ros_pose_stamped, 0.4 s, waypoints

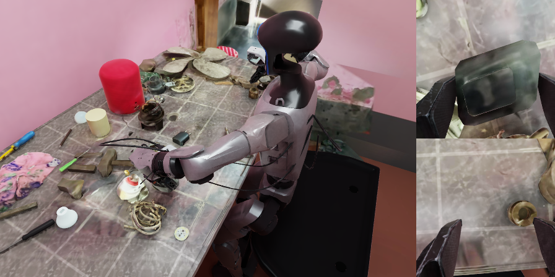R 189 -344 131, 50 0 -87, 0 -100 0, 60. L 263 227 54, -8 -35 -93, -98 22 0, 62. Camera -98 658 769, 32 -65 -69, -89 -45 0
right_pose: {position: {x: 0.1889, y: -0.3439, z: 0.1314}, orientation: {x: -0.966, y: -0.001, z: -0.259, w: 0.001}}
right_gripper: {position: 0.0602}
left_pose: {position: {x: 0.2633, y: 0.2269, z: 0.0536}, orientation: {x: 0.615, y: -0.767, z: 0.113, w: 0.142}}
left_gripper: {position: 0.0623}

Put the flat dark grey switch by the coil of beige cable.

right_pose: {position: {x: 0.1891, y: -0.3437, z: 0.1315}, orientation: {x: -0.966, y: -0.002, z: -0.259, w: 0.001}}
right_gripper: {position: 0.0610}
left_pose: {position: {x: 0.2627, y: 0.2278, z: 0.0473}, orientation: {x: 0.618, y: -0.765, z: 0.112, w: 0.144}}
left_gripper: {position: 0.0217}
